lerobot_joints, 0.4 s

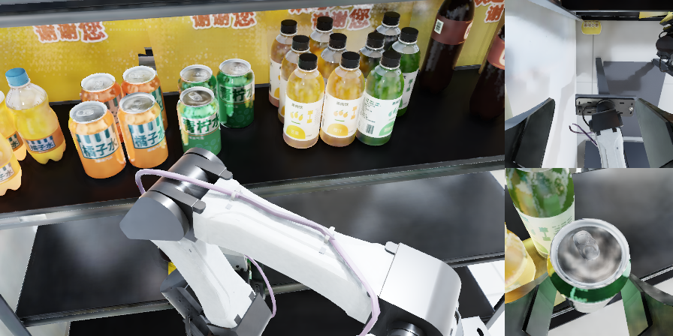R joints 51 178 57 81 70 33, 312 -86 -226, 90 -38 -21, -38 -92 8, 65. L joints 17 71 101 -93 7 14, 188 276 311, 46 1 -89, 2 -100 0, 87. Camera -164 -32 486, 72 -11 -69, -16 -99 0
{"right_j1.pos": 51.5, "right_j2.pos": 177.5, "right_j3.pos": 56.9, "right_j4.pos": 81.2, "right_j5.pos": 70.4, "right_j6.pos": 33.3, "right_grip.pos": 75, "left_j1.pos": 17.5, "left_j2.pos": 70.7, "left_j3.pos": 100.5, "left_j4.pos": -93.3, "left_j5.pos": 7.2, "left_j6.pos": 14.4, "left_grip.pos": 100}

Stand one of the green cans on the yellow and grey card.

{"right_j1.pos": 51.1, "right_j2.pos": 179.9, "right_j3.pos": 59.1, "right_j4.pos": 85.9, "right_j5.pos": 67.1, "right_j6.pos": 32.2, "right_grip.pos": 27, "left_j1.pos": 17.5, "left_j2.pos": 70.7, "left_j3.pos": 100.5, "left_j4.pos": -93.3, "left_j5.pos": 7.2, "left_j6.pos": 14.4, "left_grip.pos": 100}
